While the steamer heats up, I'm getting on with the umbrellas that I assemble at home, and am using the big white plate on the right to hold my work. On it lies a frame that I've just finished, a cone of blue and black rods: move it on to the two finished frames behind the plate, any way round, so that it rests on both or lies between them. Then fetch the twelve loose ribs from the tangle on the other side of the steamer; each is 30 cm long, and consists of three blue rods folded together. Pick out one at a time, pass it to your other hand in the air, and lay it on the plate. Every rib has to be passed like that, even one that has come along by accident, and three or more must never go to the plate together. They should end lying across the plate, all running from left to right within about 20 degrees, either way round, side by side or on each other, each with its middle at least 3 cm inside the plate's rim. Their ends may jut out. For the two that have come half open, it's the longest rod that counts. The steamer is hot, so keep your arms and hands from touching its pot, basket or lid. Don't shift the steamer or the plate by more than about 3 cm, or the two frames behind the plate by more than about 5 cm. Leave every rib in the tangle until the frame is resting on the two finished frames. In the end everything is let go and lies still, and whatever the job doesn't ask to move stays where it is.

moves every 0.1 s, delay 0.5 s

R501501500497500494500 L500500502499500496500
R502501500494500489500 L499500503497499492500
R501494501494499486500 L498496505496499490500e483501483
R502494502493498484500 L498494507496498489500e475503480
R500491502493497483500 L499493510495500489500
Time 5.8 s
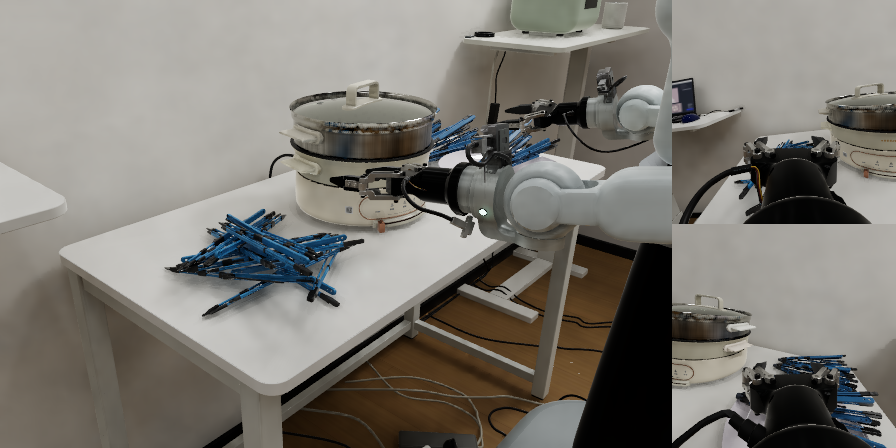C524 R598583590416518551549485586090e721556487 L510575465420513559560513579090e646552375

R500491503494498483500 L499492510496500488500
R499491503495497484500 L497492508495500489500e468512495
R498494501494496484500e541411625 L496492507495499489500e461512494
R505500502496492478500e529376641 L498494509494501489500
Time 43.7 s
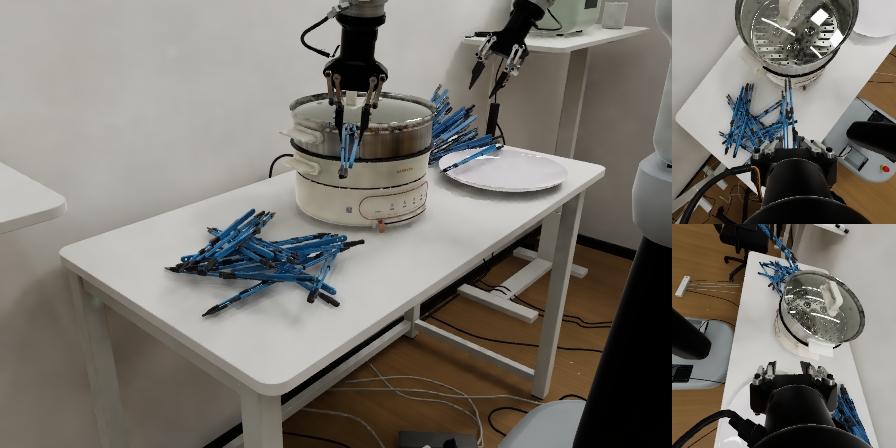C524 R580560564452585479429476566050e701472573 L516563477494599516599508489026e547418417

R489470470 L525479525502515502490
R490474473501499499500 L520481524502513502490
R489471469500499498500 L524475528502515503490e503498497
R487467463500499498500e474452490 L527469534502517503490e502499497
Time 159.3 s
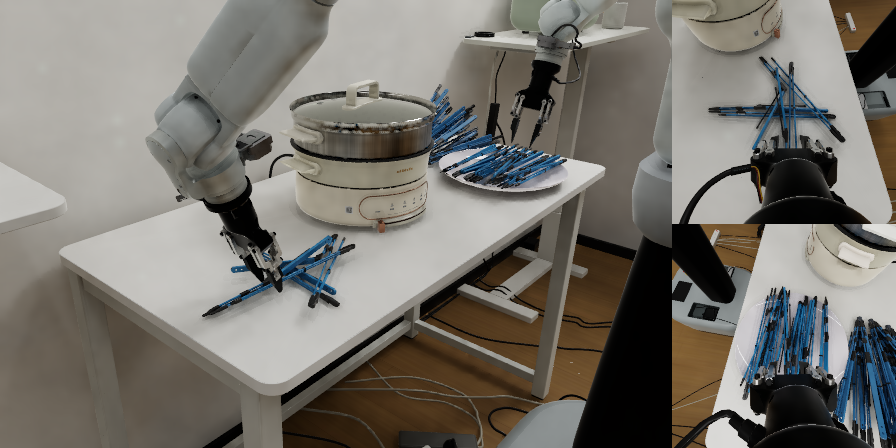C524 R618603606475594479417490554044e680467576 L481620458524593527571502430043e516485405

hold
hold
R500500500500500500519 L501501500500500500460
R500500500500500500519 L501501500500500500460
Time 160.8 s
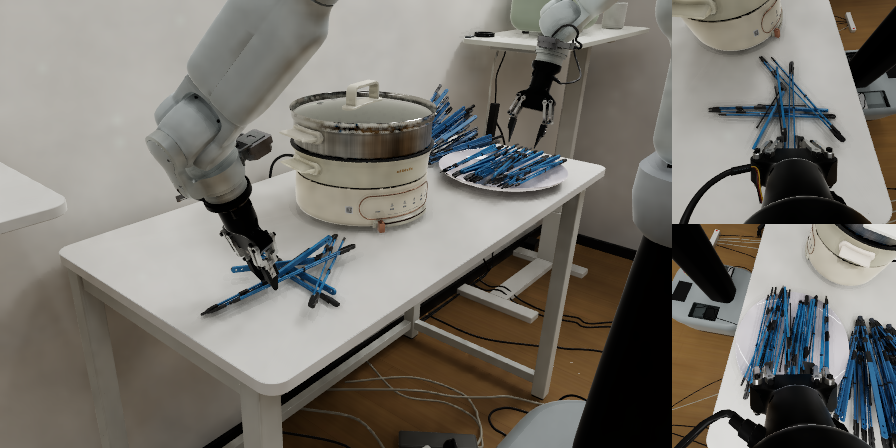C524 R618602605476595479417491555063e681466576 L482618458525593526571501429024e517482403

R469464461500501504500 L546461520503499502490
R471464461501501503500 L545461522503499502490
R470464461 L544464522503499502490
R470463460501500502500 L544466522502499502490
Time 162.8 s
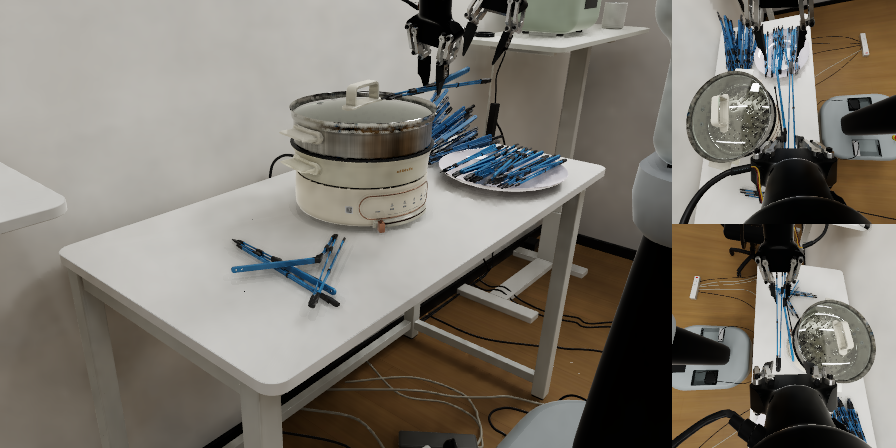C524 R569541532467593487427483566063e673435564 L548549505506595532573517434024e528443397

R494498495 L500492503
R493499495e487483483 L502493503e514481508
R493498494e485479478 L502492504e518476510
R495499498 L498492504
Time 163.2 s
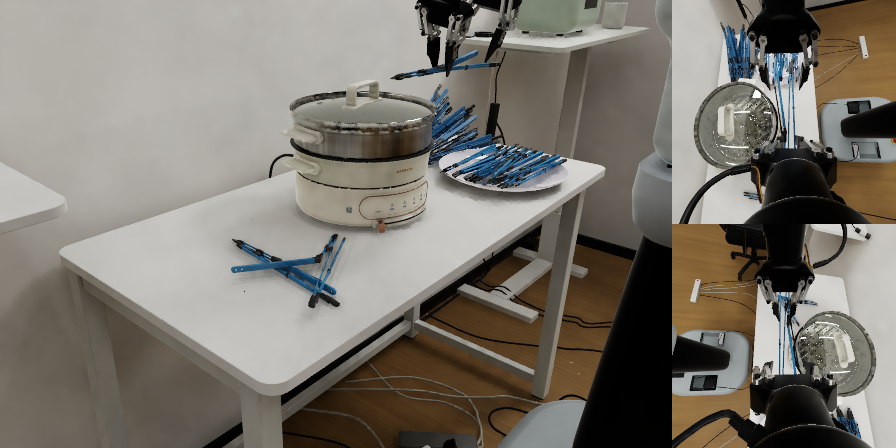C524 R565540527466593486427483566063e667429559 L550544508506595532573517434024e531436401

R496499498 L498495502
R497499499e493491489 L500498501e510489505
R498499500e495491490 Le509489505
R499499502 L498499500
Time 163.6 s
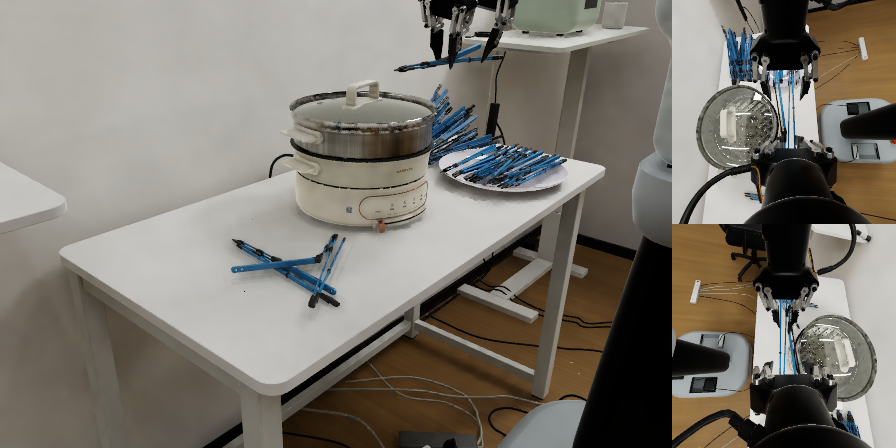C524 R563540524466593486427483566063e663424554 L551541509506595532573517434024e535430404

hold
hold
hold
R499500500501500500460
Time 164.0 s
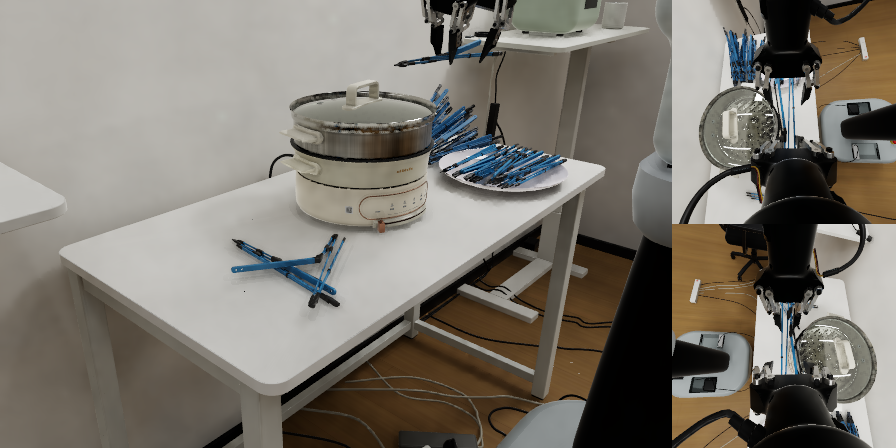C524 R562540524466593487427483566063e660421550 L551540509506595532573517434024e539426405

R499500500501500500460
R500500499500500500460
R500500500500500500466
R500500500500500500469
R500500500500500500469
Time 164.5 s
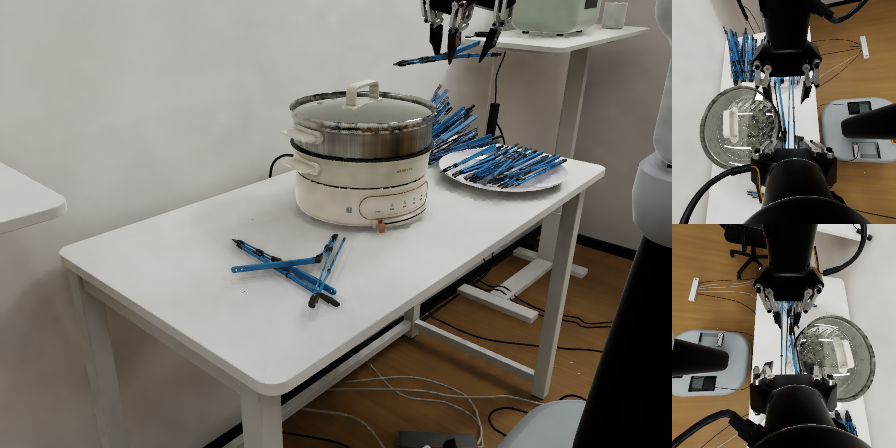C524 R562540524466593487427482566054e660420549 L551540509506595532573518434024e540425406

R500500500500500500469
hold
hold
hold
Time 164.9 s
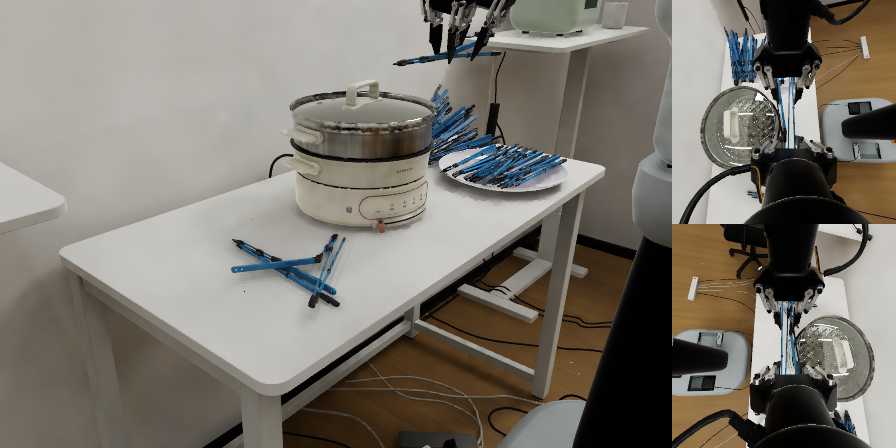C524 R562540524466593488426482565032e659420549 L551540509506595532574518435024e540425406

hold
R500504500 L500504500500500500514
R500508500 L500508500500500500510
R506517506e494500499 L495507493499499500509e507493503
R514524512498500498490e496502502 L490504486498498499500e510490497
R521525521498500497490 L484503483498496500500
R521520524 L483505483499496500500
R521512528498501498490 L483508484500496499500
R522507528498501498490 L484510484499495499500e502499492
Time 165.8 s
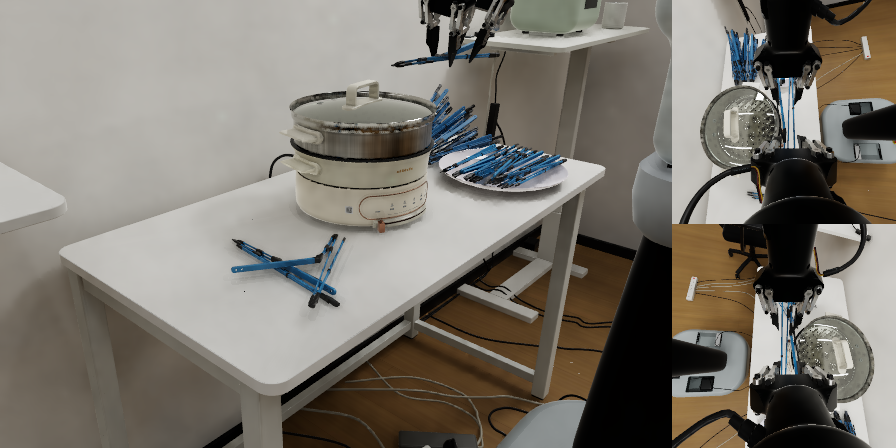C524 R561542524465593487427481565032e659420550 L550542509506595532574517435033e540424406

R520502532498502499490 L486513486499495499500e502498498
R520500531e527510512 L486515487499496500500
R519500532498501499490e528511512 L488517488499497499500
R519500531 L489519489499497499500
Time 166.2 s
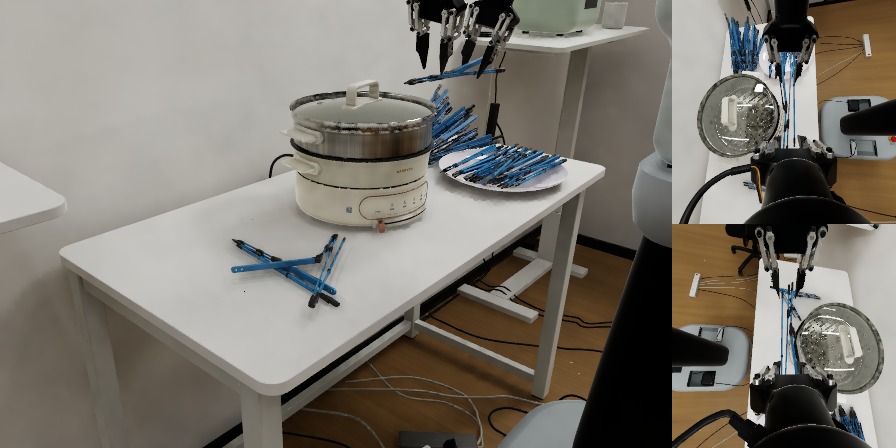C524 R570550533469594485425486565032e662422552 L544544502505595530577515438033e542423404

R519500532 L487519490499496499500
R520500531498501499490 L488519490499495499500e494506503
R520501531 L487519490499495499500e494506503
R519503533498502499490e521513509 L488519489499496499500
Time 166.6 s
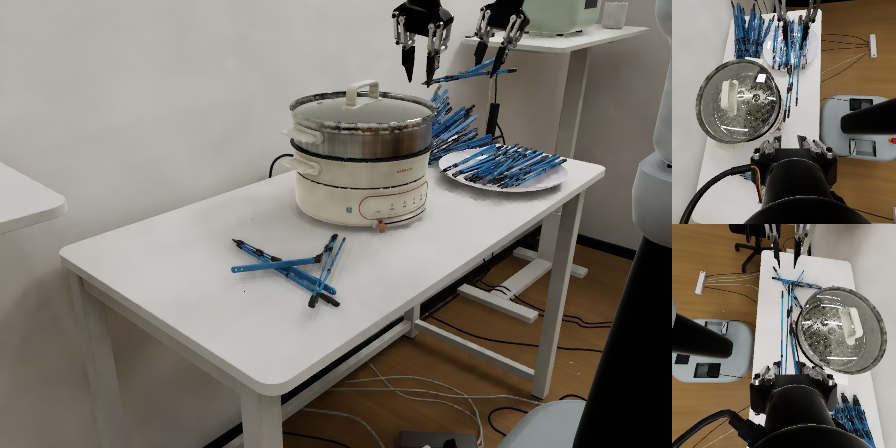C524 R578551544471594483425489565032e670425555 L539550497504596529581514442033e541424402

R520506531e519515510 L488519490499496499500
R518508531498501500490 L488520490499496498500
R519512529498501499490 L488520490499495498500
R519514530498501498490 L487519490499495499500
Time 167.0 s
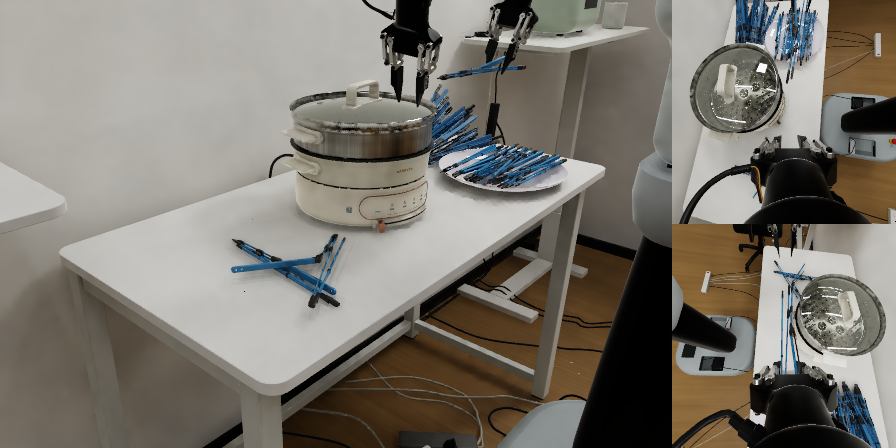C524 R585551556472594481425491565032e678428558 L534557493504596527584512447033e539426403

R518517528498501498490 L488519490499495499500
R517519529498501498490e506519512 L488519490499495499500
R517522526498501498490e505521513 L488520489499495499500
R515524525497501499490 L488520489499495498500
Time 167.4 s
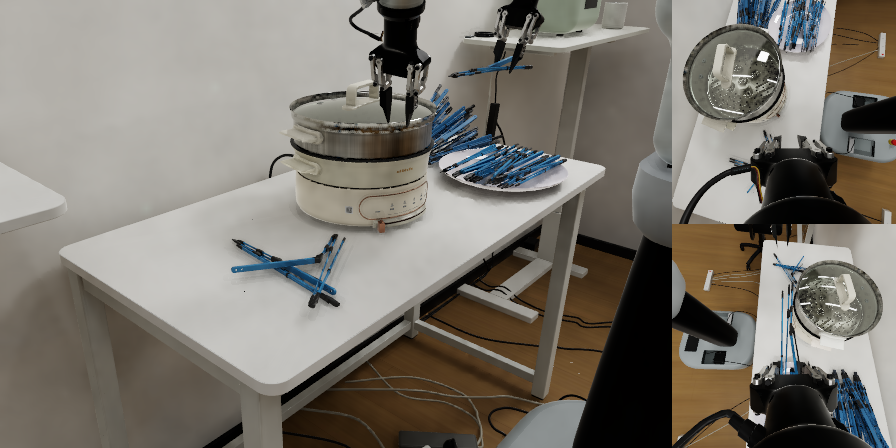C524 R592553568473594479425493566032e683432561 L530564490504597526587510451033e536429404

R514526523 L488520489499495498500
R514527524498501499490 L488519490499495499500
R514529521498501498490 L488519490499495499500
R514530521498501498490 L488520489499495498500
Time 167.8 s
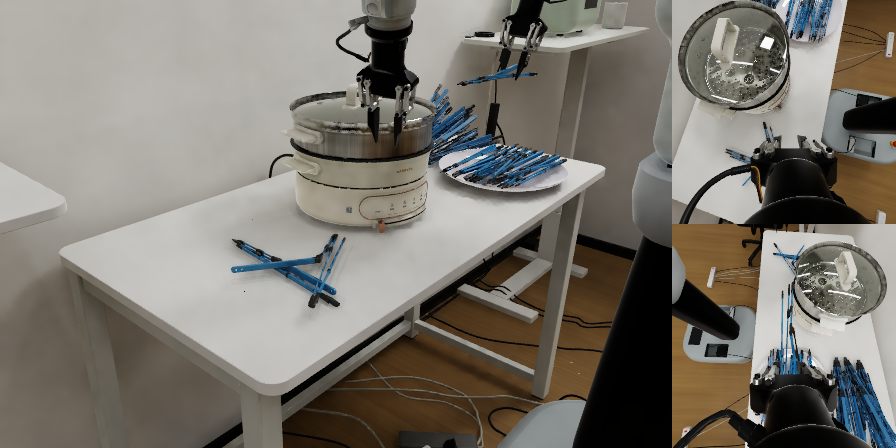C524 R598559577475594477425496566032e684437564 L526570486503597524589508456033e533433405

R512531519 L487520489499495498500
R511532519498501498490 L488520489499495499500
R511532518498501497490 L488519489499495499500e491517493
R510532518e490528510 L489520489499494499500e491518493
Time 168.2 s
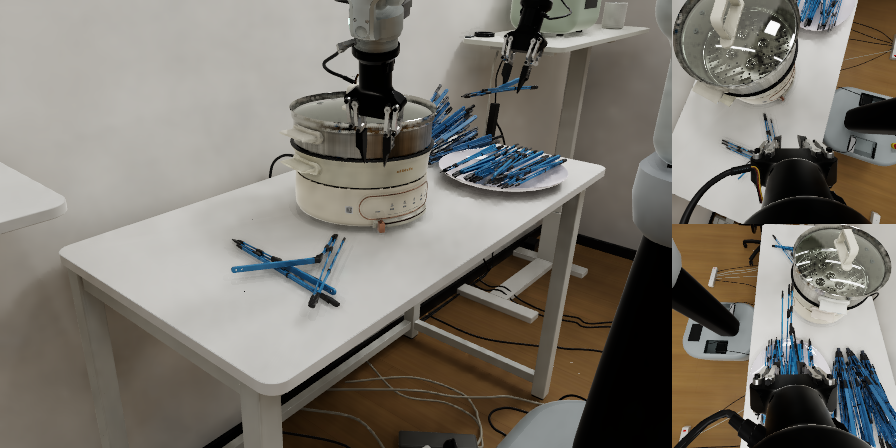C524 R603569588476593474425499566032e682445569 L521579482503598522592506462033e530437406

R508532518498500498490e490530510 L488520489499494499500
R508533517 L488519489499495498500
R508534519498500498490 L487519489499495499500
R506533518498500498490 L487520488499495499500
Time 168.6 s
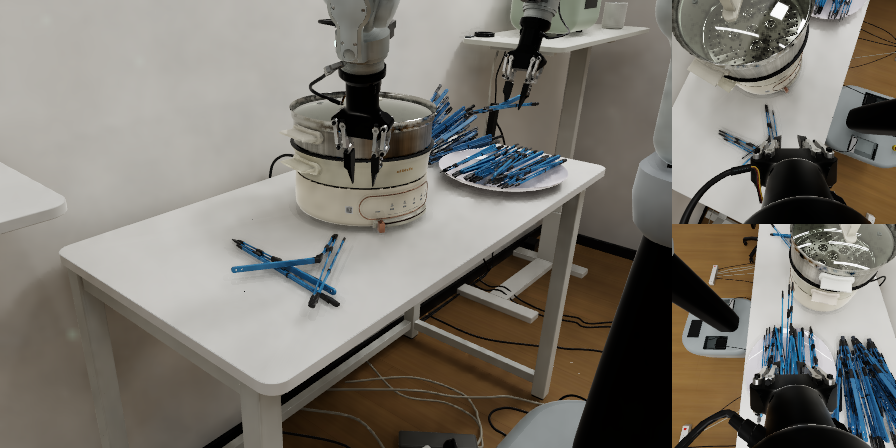C524 R607581595477593472425502567032e678453573 L516586478503598520594504467033e527442407

R496528517498500498490 L489520488499495499500
R488523513498500498490 L488520488499494499500
R488520510 L488520488499495499500
R495519508 L488519489499495499500
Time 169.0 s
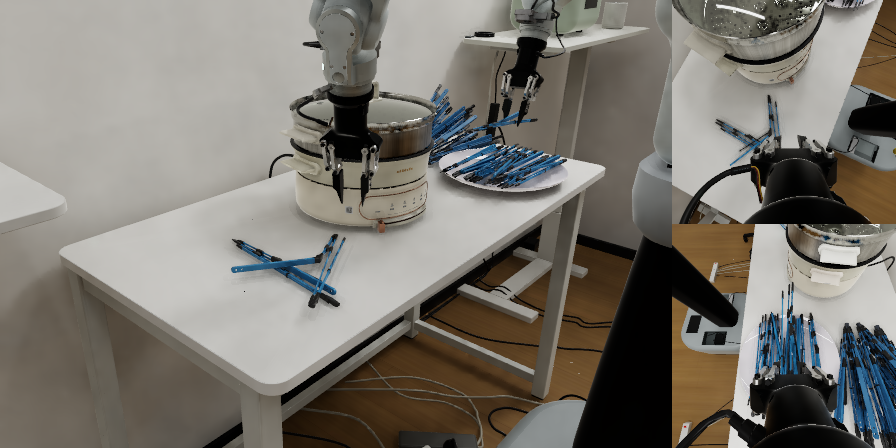C524 R609591602478593470425504566032e673463575 L512592475503598519596502472033e525447406

R502517506 L490516490499496499500e495516494
R502514505 L493513492499496499500e496514493
R501511503 L494510494500497499500
R500508502 L495508495
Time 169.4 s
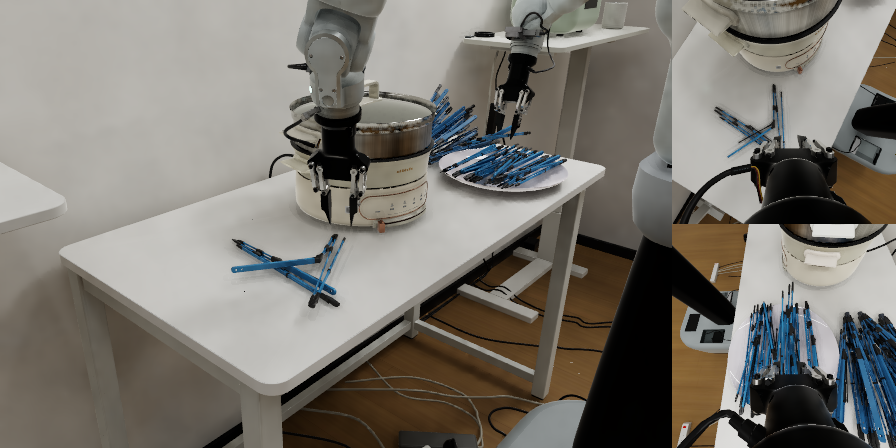C524 R607600608480592467425507566032e664473577 L508600471503598518598501478033e522452407

R500507502 L495507494500498499500
R500507502 L496507494
R500507502 L495507495499497500500
R500507502 L496507495
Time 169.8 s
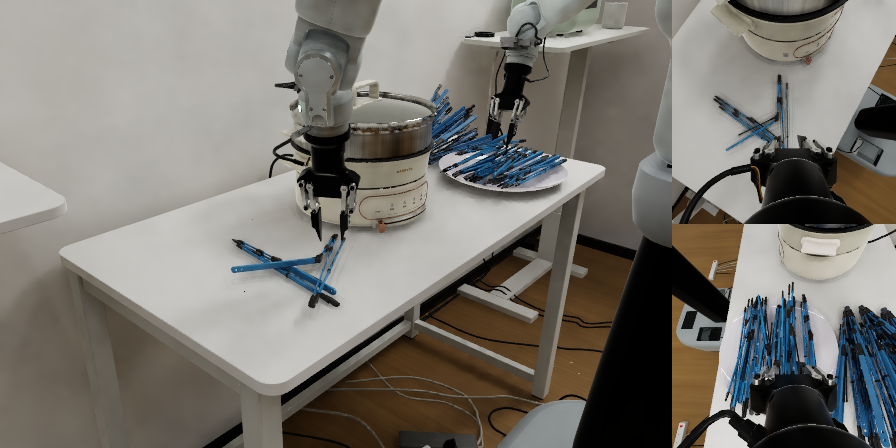C524 R607606611480592467425507566032e660480577 L504606468503599516599499483033e520457407

R500505501 L497505496
R501503499 L499503497
hold
hold
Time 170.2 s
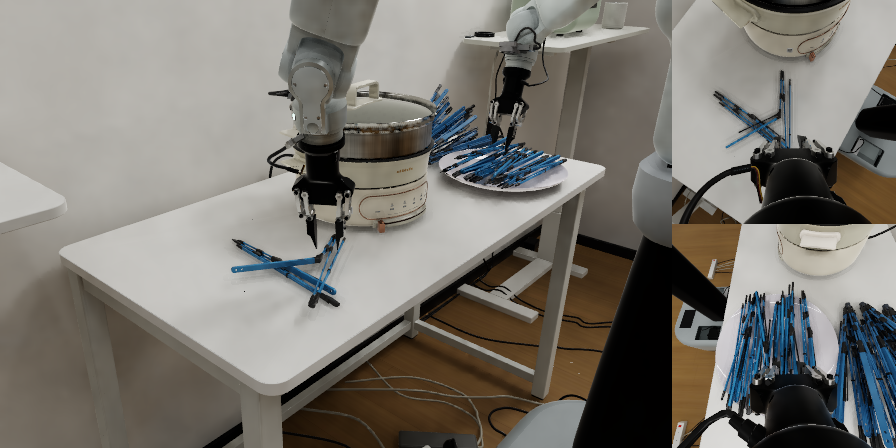C524 R607608612480592467425508566032e659483577 L502608467504599516599499485033e520459407

hold
hold
hold
hold
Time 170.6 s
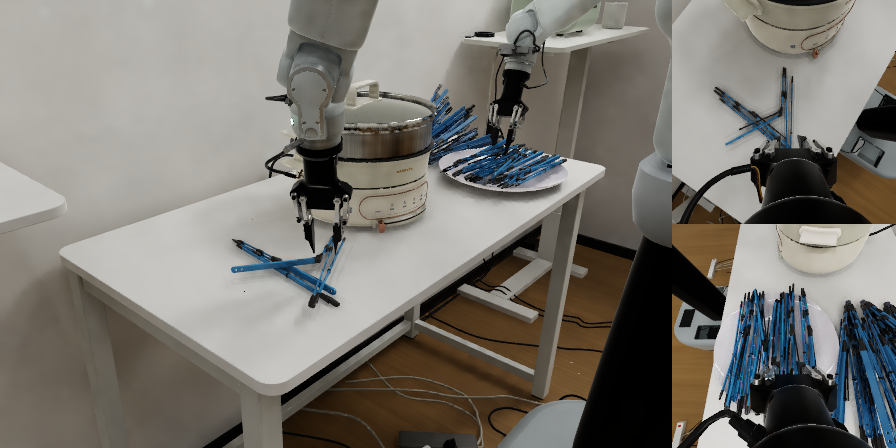C524 R607609612480592467425508566032e658484577 L502609466503599515599499486033e520460407

hold
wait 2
R498495499500500499514 L501508502
R498490499500500499514 L501515503
R497487500500500500513 L501517503499499500500
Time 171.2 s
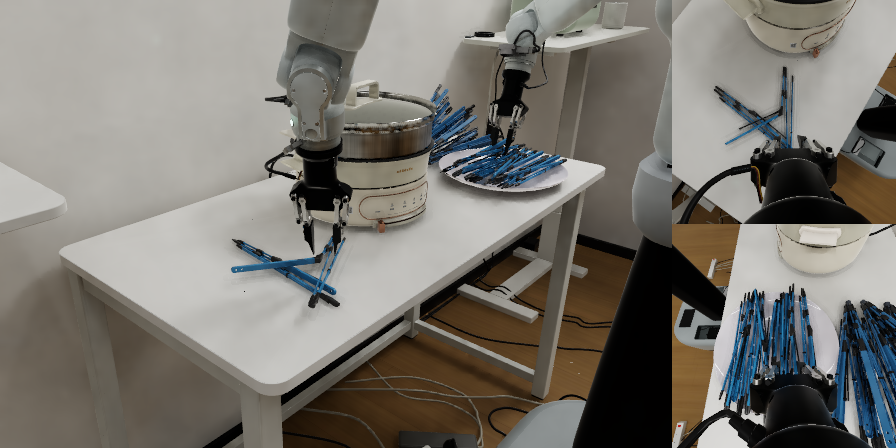C524 R607609612480592467425508566032e658484577 L502609466503599515599499486033e519461407

R499490501500500500505 L501513504
R501492501 L501510505
R502494501 L501508504
R502494501 L501507505
R503495501 L501507505
R502494501 L501507505500500500500
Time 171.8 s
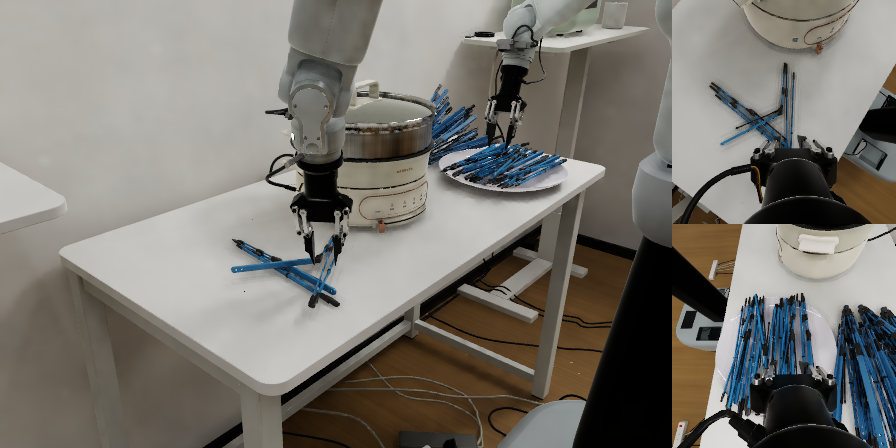C524 R605606612481592467425508566045e658481577 L502615466503599515599499488033e518464408

R502495501 L501506505e499507502
R502497501 L501503504
R503499501 L500501502
R504500501
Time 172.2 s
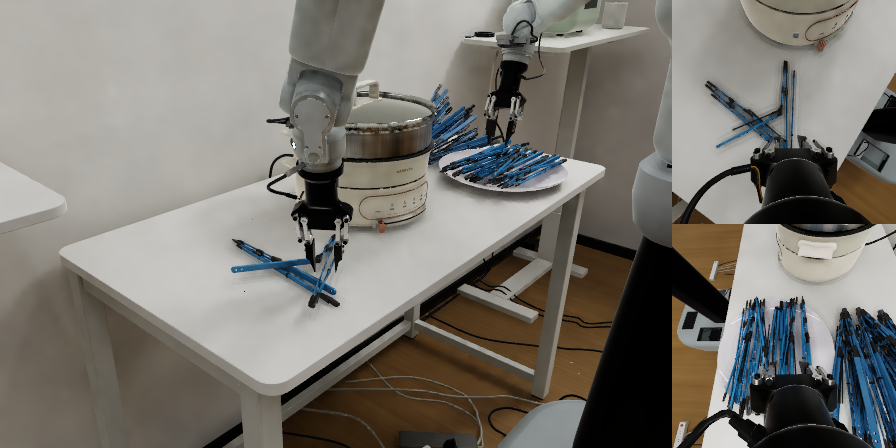C524 R605603611481592467425508566045e659480577 L502618466503599515599499488033e518467410

R504500502
R503500502
R502500501
hold
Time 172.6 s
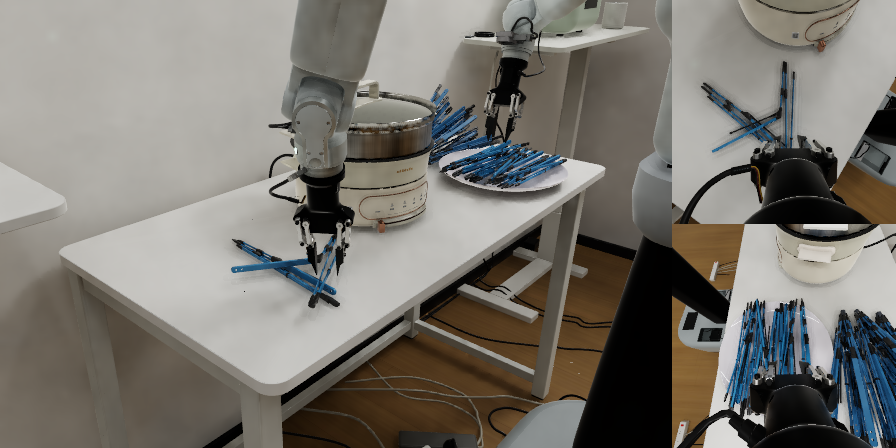C524 R604602611481592467425508566045e659479577 L503620468503599516599499488033e517469410

hold
hold
hold
R500500501500500500511 L501500500500500500466
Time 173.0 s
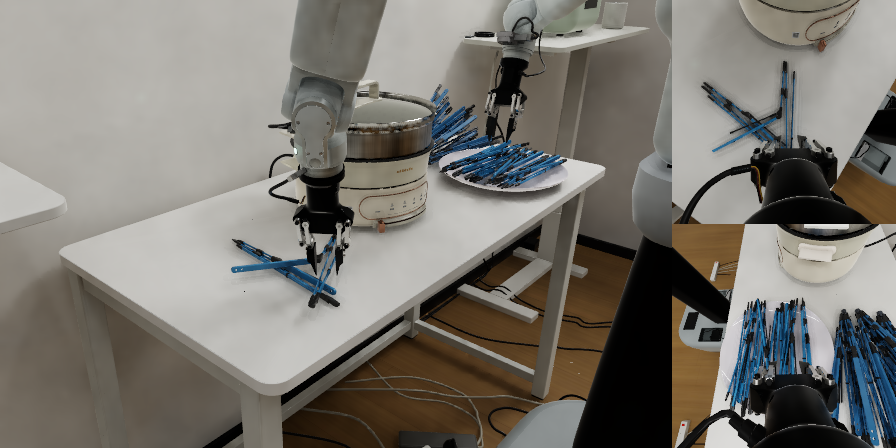C524 R605602611481592467425508566045e660478577 L502620468503599515599499488033e517469411

R500500500500500500511 L501500500500500500466
R500500500500500500508 L501500500500500500477
L500500501500500500485
L500500501500500500485
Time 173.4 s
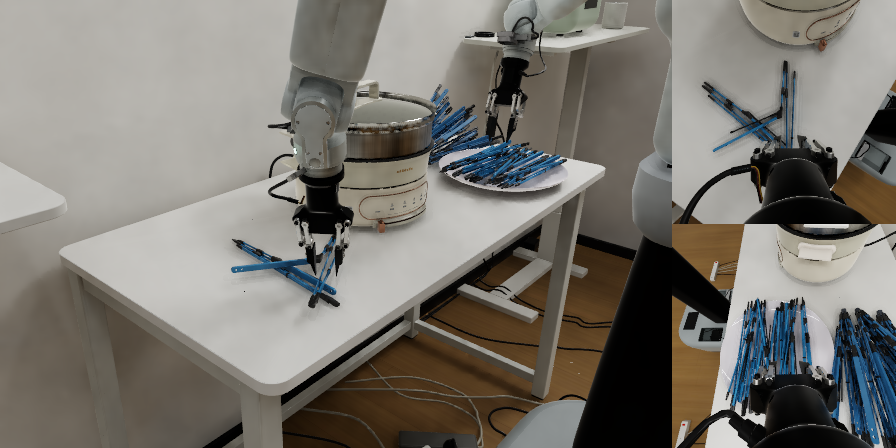C524 R605602611481592467425508566045e660478577 L502620467503599515599499488033e517469411

L500500500500500500485
hold
R495491488501500501500 L500484498
R489482476 L500467496
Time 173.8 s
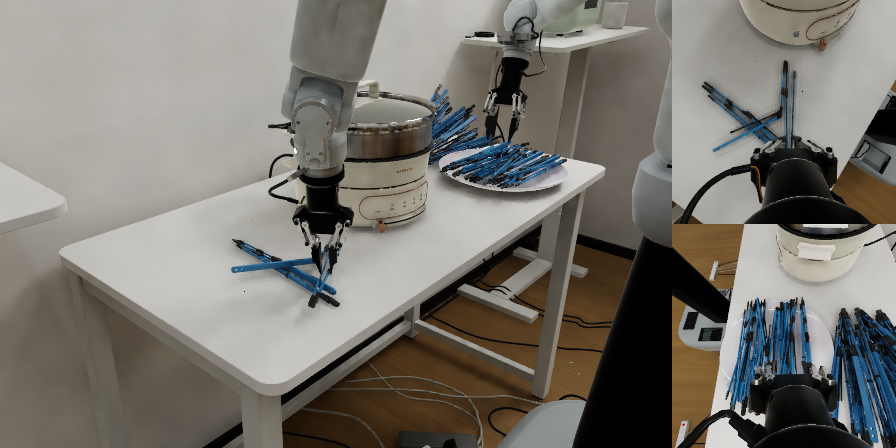C524 R605602612481592467425508566055e660477577 L502620467503599515599499488015e518468410

R482470465502499502500 L498461480502504501490
R480465462503500503500 L498465463503508502490
R479463458503499503500e527464494 L508467462504510502490e516478443
R480463458503499503500e527470494 L517465476506513502490e519480446
R477462457503499504500 L526462503506513501490
R478463457503499504500 L530460521505512502490
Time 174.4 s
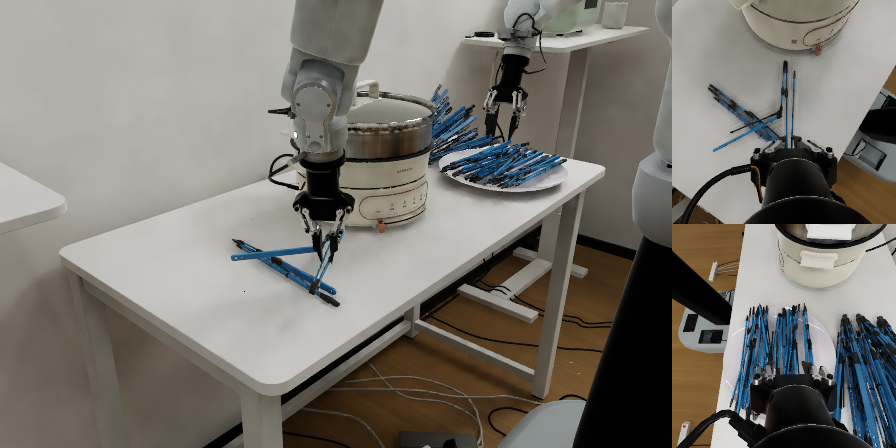C524 R602597604481593469426506567055e664470576 L502610465503599516599500485015e520462403

R478464458503499504500 L530460533505511502490
R479464458503499503500 L530462534504511502490
R479463458503499503500e514485493 L529463537503511502490e507486502
R478463457503499503500e513488494 L529463538503510502490e505488504
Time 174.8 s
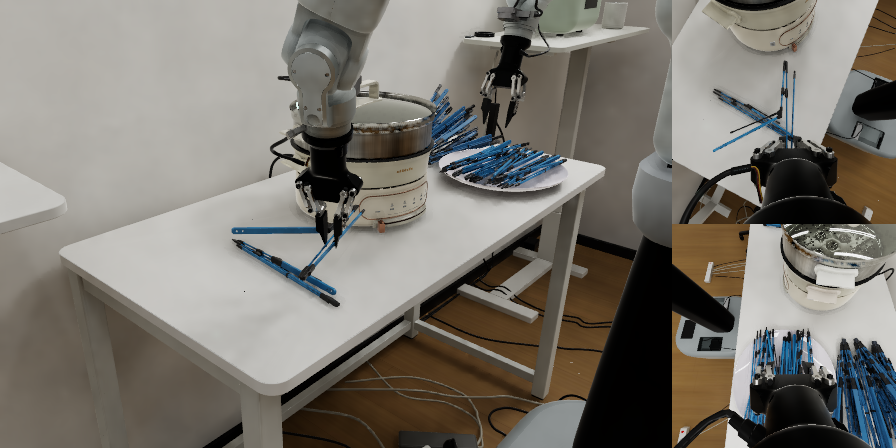C524 R595584588478594474426501567055e672457574 L507597454503598521595504468015e525452388

R478464457502499504500 L528464539504510502490
R478465457503499503500 L529465538503510502490
R479465457504499503500 L529466538503509502490
R478465456504498503500 L529466538503509502490
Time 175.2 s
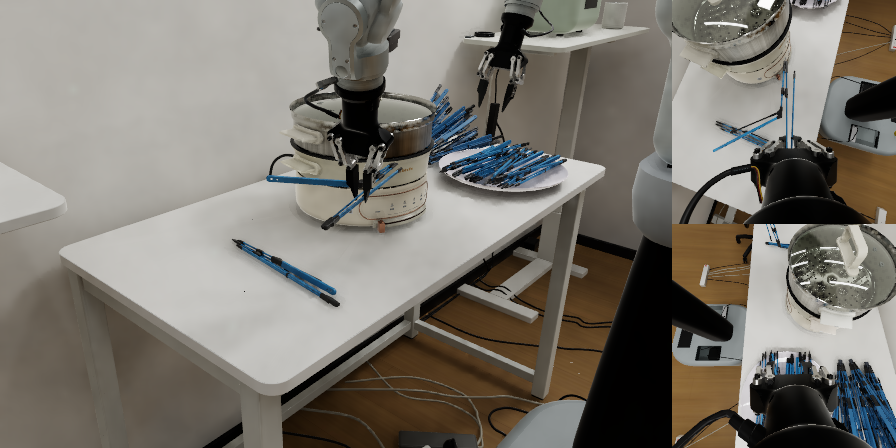C524 R588571572475595479426496567055e677448571 L519582467504597525589508455015e529445386

R479465457503498503500 L529467538503509502490
R479465458503498502500 L529467539503509502490
R479466457504498502500 L529467538502508502490
R478467457504498503500 L528466538502506502490
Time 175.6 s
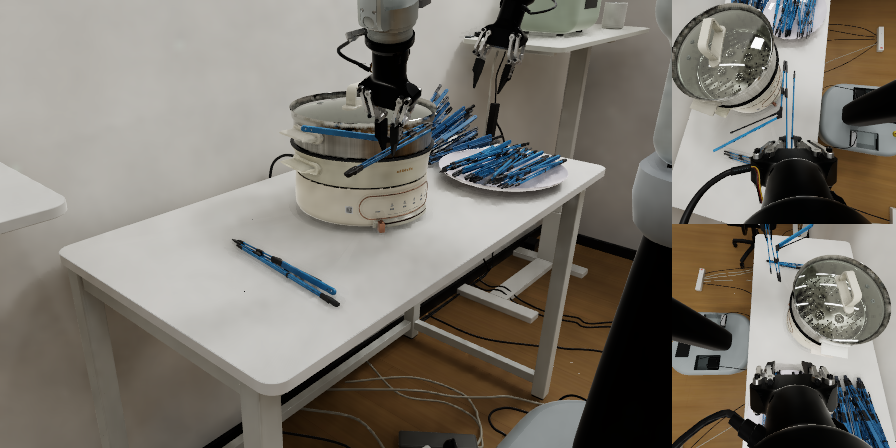C524 R580558556471594483427490568055e678442568 L530568483505595529583513445015e532439390

R481480465503498502500e477472480 L519471527501504501490
R485492477e476473479 L510478515
R490499487 L505484509
R492499489 L505487507e513484508
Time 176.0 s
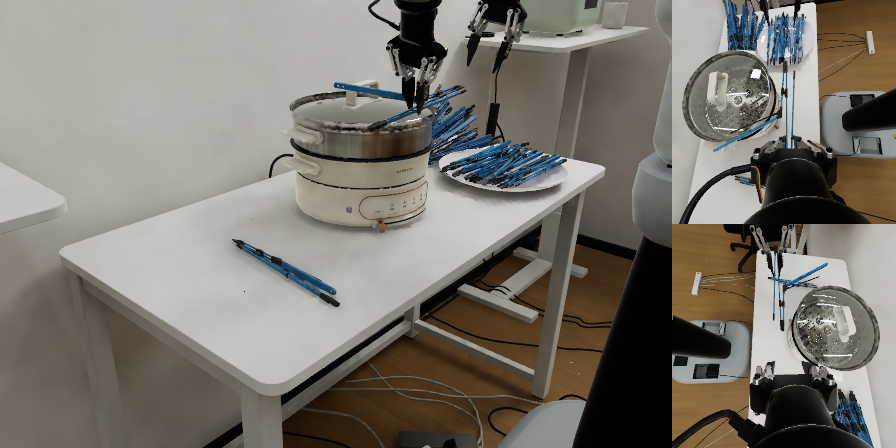C524 R572545540469594487427485567055e675435563 L541556497507594532576516437015e534433397

R492498491e485483483 L504489505e514483509
R493499492e485480479 L501491504
R494499497 L502493504
R494499496 L503493504
